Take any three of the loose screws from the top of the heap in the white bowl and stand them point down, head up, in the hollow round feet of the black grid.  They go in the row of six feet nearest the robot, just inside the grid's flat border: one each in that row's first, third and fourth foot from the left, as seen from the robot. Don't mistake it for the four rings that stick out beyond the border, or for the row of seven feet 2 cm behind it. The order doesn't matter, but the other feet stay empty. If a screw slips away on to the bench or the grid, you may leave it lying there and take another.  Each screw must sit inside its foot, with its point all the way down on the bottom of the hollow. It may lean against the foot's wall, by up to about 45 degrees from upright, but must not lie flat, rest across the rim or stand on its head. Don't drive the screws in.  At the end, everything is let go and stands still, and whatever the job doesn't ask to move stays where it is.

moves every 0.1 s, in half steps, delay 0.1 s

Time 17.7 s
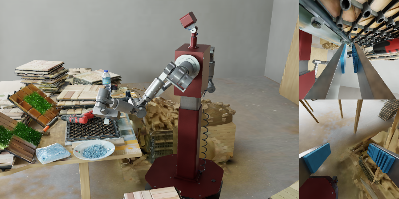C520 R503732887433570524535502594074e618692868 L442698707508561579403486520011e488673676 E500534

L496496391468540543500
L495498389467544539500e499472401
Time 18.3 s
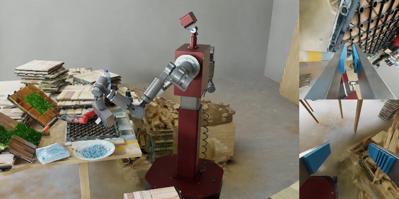C520 R503732887433570524535502593074e618692868 L441697671508587548441465573011e487663649 E500534

L496508387468554524500
L496510387467556520500
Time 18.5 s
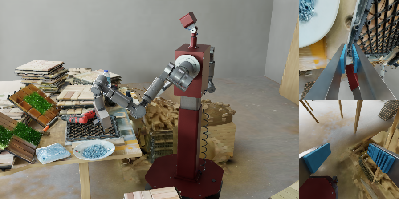C520 R503732887433570524535502593074e618692868 L441698660507593536462469587011e488659642 E500534

L497512389467558516500
L495516400470550511500
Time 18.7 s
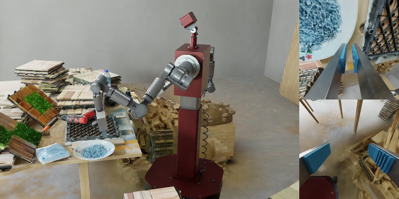C520 R503732887433570524535502593074e618692868 L440699647507597523485478596011e489656636 E500534

L495522415474542509500
L496530446483528506500
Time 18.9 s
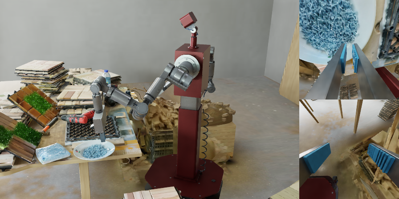C520 R503732887433570524535502593074e618692868 L440701637506599511503489599011e491653632 E500534

L495538474492512501500
L494528489
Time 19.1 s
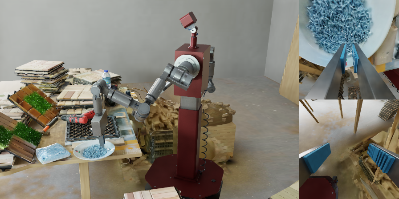C520 R503732887433570524535502594074e618692868 L439704632505600505511495599011e493653630 E500534

L495518498
L498510501
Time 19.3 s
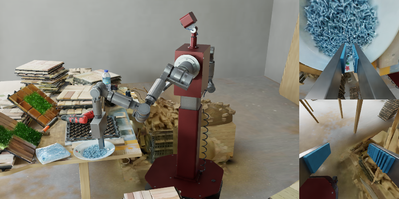C520 R503732887433570524535502594074e618692868 L438707631505600504513495599011e493654630 E500534

hold
hold
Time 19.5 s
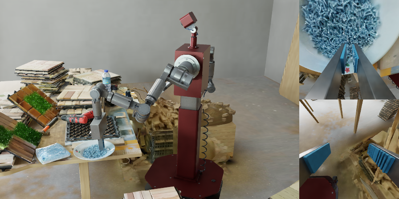C520 R503732887433570524535502594074e618692868 L438708631505600504513495599011e493654630 E500534

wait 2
L497504499
L497510497
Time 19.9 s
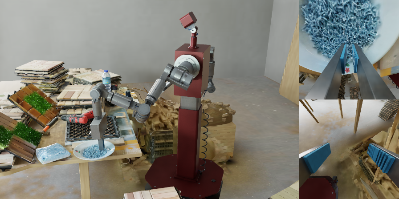C520 R503732887433570524535502594074e618692868 L438708631505600504513495599011e493654630 E500534

L497516497
L495520498
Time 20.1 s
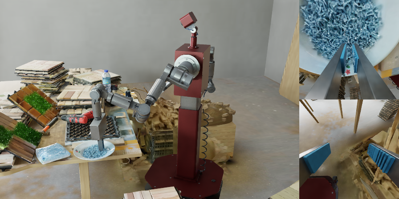C520 R503732887433570524535502594074e618692868 L438709631505600504513495599011e493654630 E500534

L497514499
L499508498
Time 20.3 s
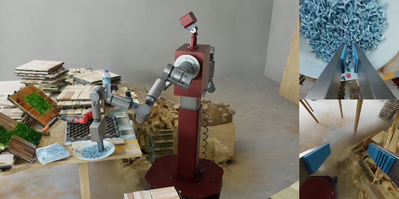C520 R503732887433570524535502594074e618692868 L437711631505600504513495599011e493655630 E500534

L499504498
hold
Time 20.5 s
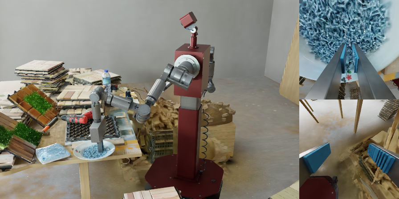C520 R503732887433570524535502594074e618692868 L437712630505600504513495599011e494655631 E500534

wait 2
L500502500
L500504500
hold
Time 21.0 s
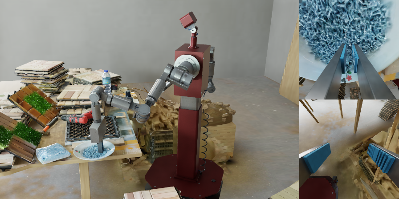C520 R503732887433570524535502594074e618692868 L437712630505600504513495599011e494655631 E500534

hold
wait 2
L500500500500500500489
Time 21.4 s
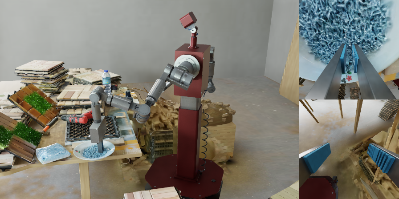C520 R503732887433570524535502594074e618692868 L437712630505600504513495599011e494655631 E500534

L500500500500500500489
hold
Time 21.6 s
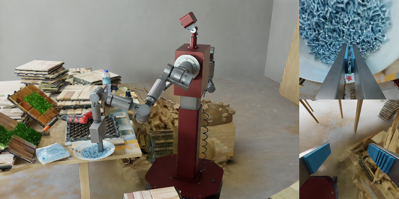C520 R503732887433570524535502594074e618692868 L437712630505600504513495599004e494655631 E500534

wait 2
L500490500
L500478500
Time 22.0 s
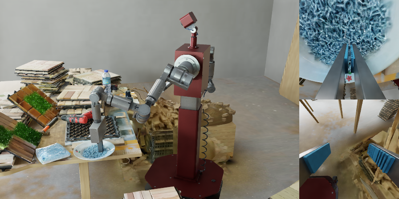C520 R503732887433570524535502594074e618692868 L437712630505600504513495599004e494655631 E500534

L502462512504492499497
L502450525508486497497
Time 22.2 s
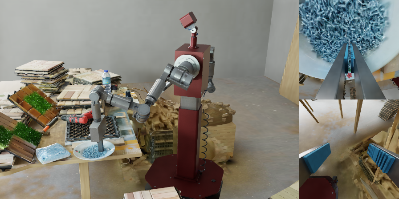C520 R503732887433570524535502594074e618692868 L438710631506600504512495599004e493654631 E500534

L503456558517468494497
L507466587525452491497
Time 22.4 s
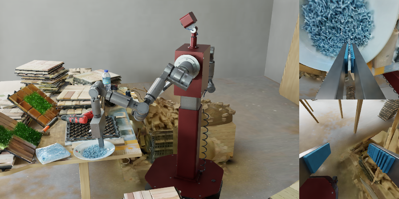C520 R503732887432570524535502594074e618692868 L438704634507599509503491600004e491653632 E500534

L508474603530446488497
L511478611533442484497
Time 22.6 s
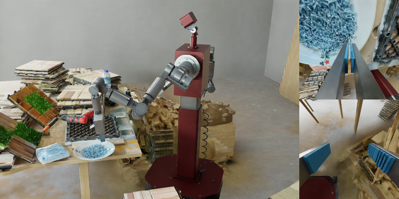C520 R503732887432570524535502594074e618692868 L439701644508598520482482597004e489655635 E500534

L510480613533442480497
L511484611532444476497
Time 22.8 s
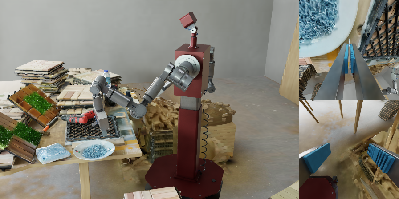C520 R503732887432570524535502594074e618692868 L440699656508594534459472587004e488659641 E500534

L511484611531446472497
L510486613531448468497
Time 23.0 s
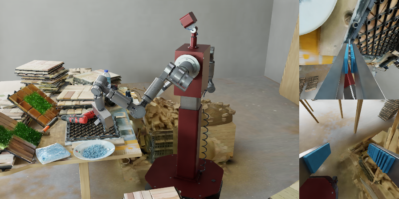C520 R503732887432570524535502594074e618692868 L441697669508588546438468572004e487663648 E500534

L510488613532450465497
L511490611532452463497e511538562
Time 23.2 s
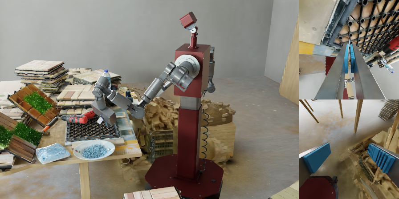C520 R503732887432570524535502594074e618692868 L442696681508581558421470554004e486667655 E500534

L512494612532456457497e515536561
L512496606531458455497
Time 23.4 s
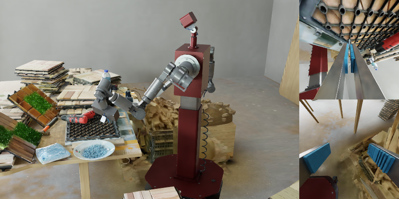C520 R503732887432570524535502594074e618692868 L443694693508573568409477534004e487670662 E500534

L508504584525466464497
L507512563521474469497
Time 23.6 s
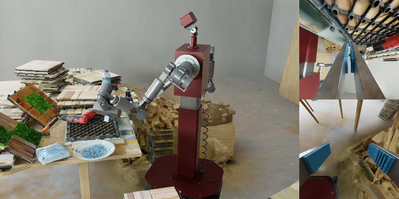C520 R503732887432570524535502594074e618692868 L444694704508563577402489519004e489674670 E500534

L503522527513484483497
L501532497504496494497e519516483
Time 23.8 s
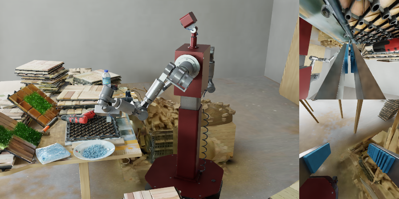C520 R503732887432570524535502594074e618692868 L445695709507557582401498510004e491676673 E500534

L500526489e515510476
L500518489
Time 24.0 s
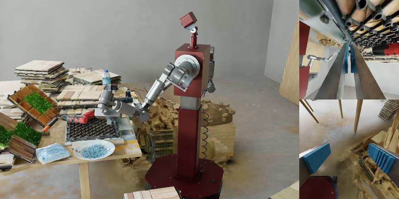C520 R503732887433570524535502594074e618692868 L445699709506556583400499508004e492678672 E500534

L500508494
hold
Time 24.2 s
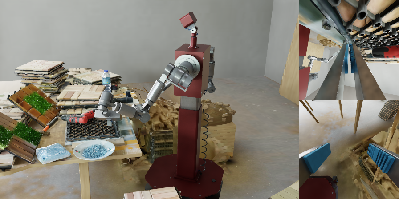C520 R503732887433570524535502594074e618692868 L445700708506556582400499508004e493678671 E500534

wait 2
L499506496
L499512490
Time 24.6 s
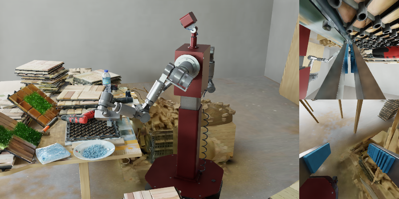C520 R503732887433570524535502594074e618692868 L445701707507556582400500508004e493678670 E500534

L499516492
L501516496
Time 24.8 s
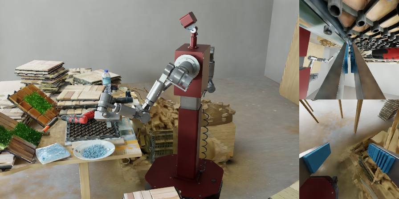C520 R503732887433570524535502594074e618692868 L445702706507556582400499508004e493678670 E500534

L499512498
L499508498
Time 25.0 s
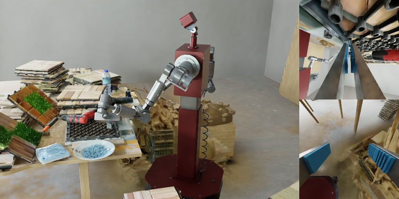C520 R503732887433570524535502594074e618692868 L445703706507556583400499508004e494679669 E500534

hold
hold
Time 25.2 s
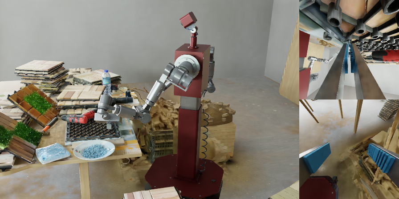C520 R503732887433570524535502594074e618692868 L444704706506556583400499508004e494679669 E500534

hold
hold
L500500500500498500514
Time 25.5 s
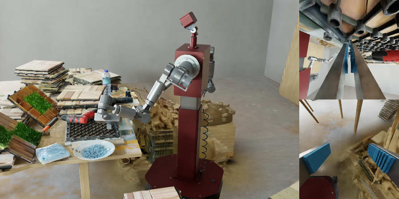C520 R503732887433570524535502594074e618692868 L444704706506556583400499508004e494679669 E500534

L500500500500498500507
hold
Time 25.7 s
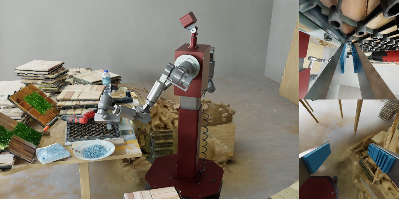C520 R503732887433570524535502594074e618692868 L445704706506556583400499508012e494679669 E500534

hold
hold
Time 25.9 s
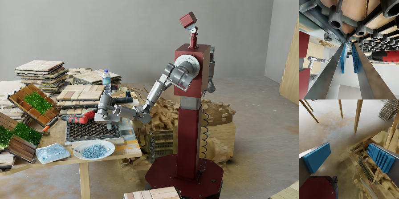C520 R503732887433570524535502594074e618692868 L445704706506556583400499508011e494679669 E500534

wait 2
L500490500
L500482500
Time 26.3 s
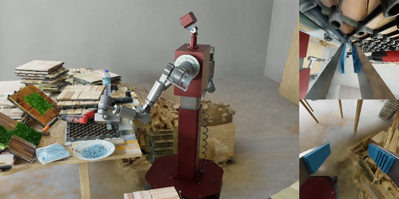C520 R503732887433570524535502594074e618692868 L445704706506556583400500507011e494679669 E500534

L500472487496506508500
L497464473492512513500
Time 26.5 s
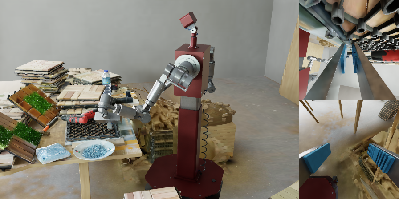C520 R503732887433570524535502594074e618692868 L445702705506557582400499508011e494678669 E500534

L491474444485526529500
L489486421477538542500
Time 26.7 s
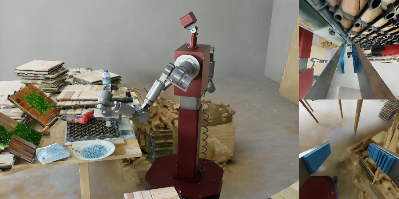C520 R503732887433570524535502594074e618692868 L444699701507560579401492515011e491676666 E500534

L489494408472542546500
L489498402472546546500
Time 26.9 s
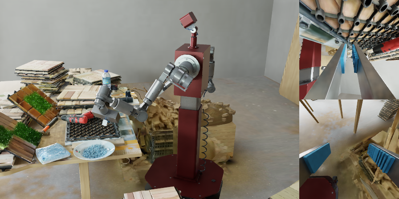C520 R503732887433570524535502593074e618692868 L443698692508569572408477531011e489672659 E500534

L488500398470552542500
L488500398470552540500
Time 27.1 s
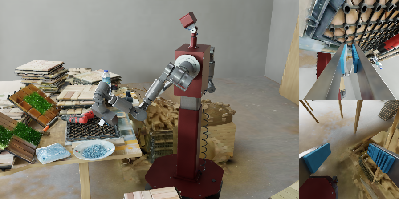C520 R503732887433570524535502593074e618692868 L442697681508578562421467551011e489667652 E500534

L488502400472554535500
L489504402471558531500
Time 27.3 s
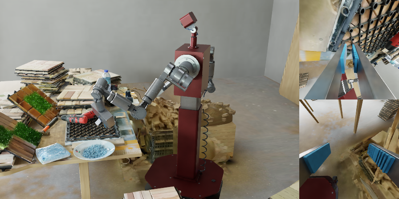C520 R503732887433570524535502593074e618692868 L441697671508585552440462570011e488662645 E500534

L489506402469558528500
L488508400471560525500
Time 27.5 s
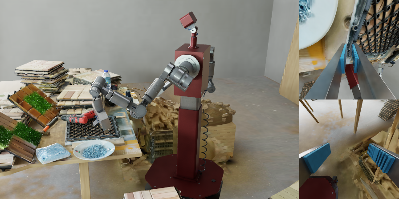C520 R503732887433570524535502593074e618692868 L440698660508591541462465586011e488658639 E500534

L490510398471564521500
L490512400470562517500
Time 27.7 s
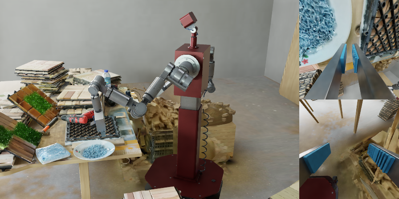C520 R503732887433570524535502593074e618692868 L438699649508596529488472595011e489653634 E500534

L490516410472556512500
L491520420475552509500
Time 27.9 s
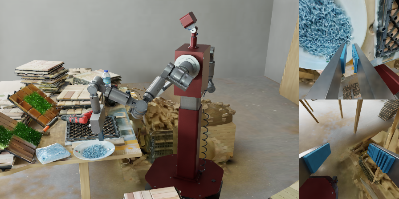C520 R503732887433570524535502593074e618692868 L437700639507598516512483598011e490649631 E500534

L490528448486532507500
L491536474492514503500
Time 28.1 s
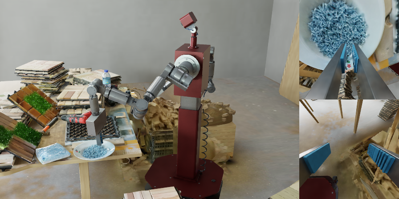C520 R503732887433570524535502593074e618692868 L436703631506600507529491595011e491648629 E500534

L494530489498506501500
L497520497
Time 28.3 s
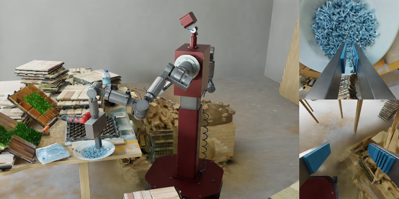C520 R503732887433570524535502594074e618692868 L435706629505600505533494594011e491648628 E500534

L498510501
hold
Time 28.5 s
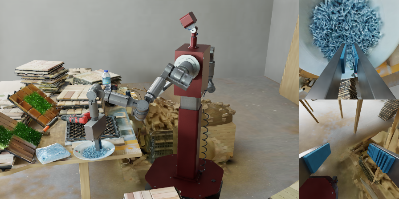C520 R503732887433570524535502593074e618692868 L435708629505600505533493594011e492649628 E500534

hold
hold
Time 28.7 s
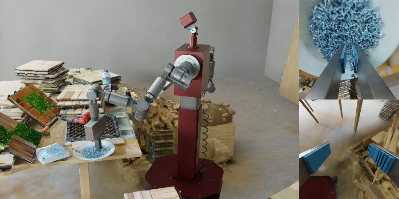C520 R503732887433570524535502594074e618692868 L435708629505600505533493594011e492649628 E500534

L494498496498510501500
L487494492498520501500
L475490488501536502500
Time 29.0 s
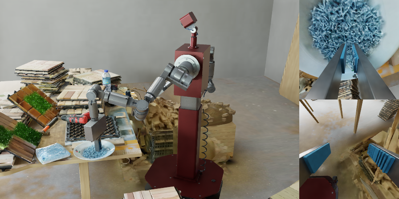C520 R503732887433570524535502594074e618692868 L434709628506600504538494592011e491648629 E500534

L465490485501550504500
L468496486499540503500
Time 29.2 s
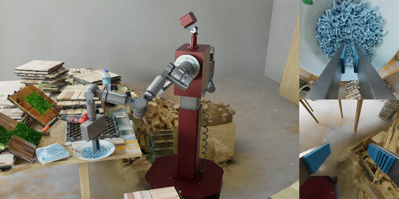C520 R503732887433570524535502594074e618692868 L431708626506600504553494584011e489645629 E500534

L473504490499530503500
L484506497501516502500
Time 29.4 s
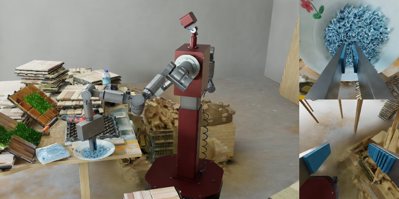C520 R503732887433570524535502594074e618692868 L428708625505600503564495576011e486642630 E500534

L496506499
hold
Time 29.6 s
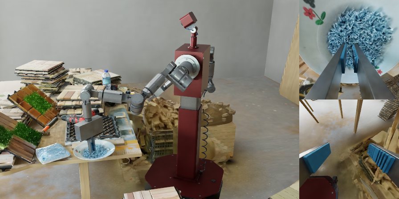C520 R503732887433570524535502594074e618692868 L427708624505600503567495574011e485641631 E500534

hold
hold
